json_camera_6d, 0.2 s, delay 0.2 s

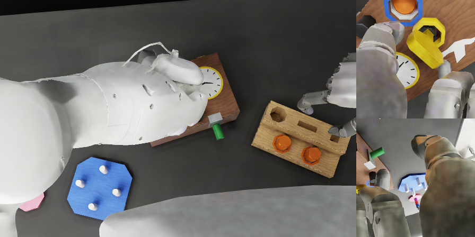R 253 0 716, -12 39 91, 72 67 -19, 40, tips -50 -73 198, -47 -119 197, -22 -77 97, -3 -81 92, 17 -86 82. L -17 -49 831, -9 45 89, -30 -86 41, 54, tips -50 71 198, -48 134 198, -17 81 98, 1 83 91, 21 85 83. Camera 899, 0 -27 -96
{"right": {"position": [0.253, 0.000, 0.716], "rotation": [0.683, -0.635, 0.360, 0.720, 0.668, -0.188], "gripper": 0.040, "thumb": [-0.050, -0.073, 0.198], "index": [-0.047, -0.119, 0.197], "middle": [-0.022, -0.077, 0.097], "ring": [-0.003, -0.081, 0.092], "little": [0.017, -0.086, 0.082]}, "left": {"position": [-0.017, -0.049, 0.831], "rotation": [-0.950, 0.230, -0.209, -0.299, -0.862, 0.409], "gripper": 0.054, "thumb": [-0.050, 0.071, 0.198], "index": [-0.048, 0.134, 0.198], "middle": [-0.017, 0.081, 0.098], "ring": [0.001, 0.083, 0.091], "little": [0.021, 0.085, 0.083]}}

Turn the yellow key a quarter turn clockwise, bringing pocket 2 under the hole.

{"right": {"position": [0.254, 0.000, 0.716], "rotation": [0.683, -0.635, 0.360, 0.720, 0.668, -0.188], "gripper": 0.042, "thumb": [-0.050, -0.074, 0.198], "index": [-0.047, -0.119, 0.197], "middle": [-0.022, -0.077, 0.097], "ring": [-0.003, -0.081, 0.091], "little": [0.017, -0.086, 0.082]}, "left": {"position": [-0.016, -0.048, 0.833], "rotation": [-0.951, 0.232, -0.203, -0.298, -0.864, 0.406], "gripper": 0.013, "thumb": [-0.046, 0.078, 0.196], "index": [-0.045, 0.126, 0.196], "middle": [-0.018, 0.081, 0.098], "ring": [0.001, 0.083, 0.091], "little": [0.021, 0.085, 0.083]}}
